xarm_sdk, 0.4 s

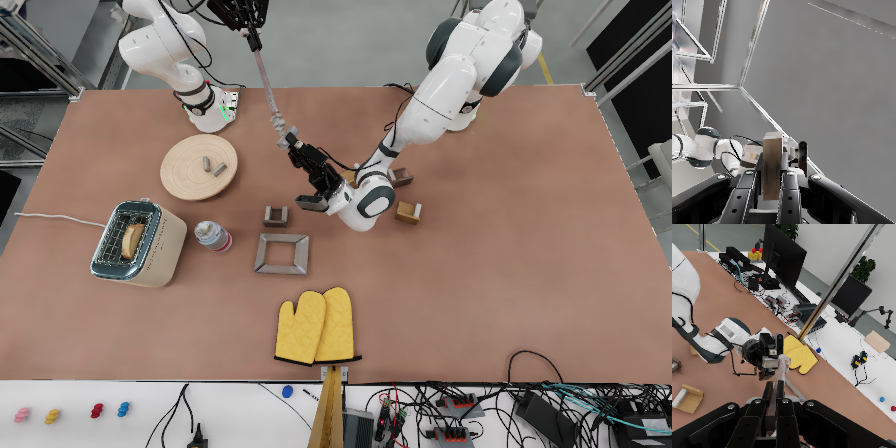R 280 -147 547, 74 33 -59, 61 -70 38, 8. L 411 -92 405, -34 -58 74, 38 64 67, 18. Camera 828 28 931, -35 -1 -94, 0 100 -1
right.set_servo_cartesian([279.7, -146.8, 546.6, 147.4, -45.5, 65.6])
right.set_gripper_position(78)
left.set_servo_cartesian([410.6, -92.1, 404.9, 42.1, 0.1, -30.9])
left.set_gripper_position(168)

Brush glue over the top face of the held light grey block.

right.set_servo_cartesian([258.8, -140.9, 539.8, 149.5, -46.2, 63.1])
right.set_gripper_position(0)
left.set_servo_cartesian([409.5, -94.1, 406.2, 42.3, 0.1, -30.9])
left.set_gripper_position(4)
